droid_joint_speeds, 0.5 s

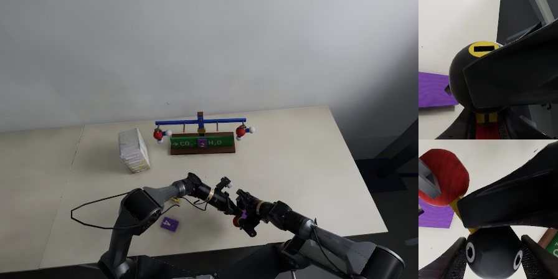R joints 38 60 -18 -4 19 -93, 183 -160 113, 46 34 -82, 56 60 57, 49. L joints -47 125 -68 94 -58 -108, 160 -138 93, -40 -78 -48, -62 -16 77, 19. Camera -87 -25 983, 56 -3 -83, -9 -100 -3

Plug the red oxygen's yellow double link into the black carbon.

[0.01, 0.00, 0.00, -0.01, 0.00, 0.02, 0.94, 0.00, 0.00, 0.00, 0.00, 0.00, 0.00, 1.00]
